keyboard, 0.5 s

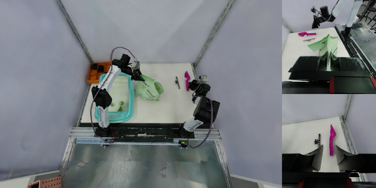R 441 840 578, 3 20 98, 99 12 -5, 44. L 0 678 507, 94 20 -29, -29 -2 -96, 9. Camera 970, -3 87 49, 100 3 0

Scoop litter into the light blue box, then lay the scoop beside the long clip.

R> x1 L> a3 w1 l1 x9
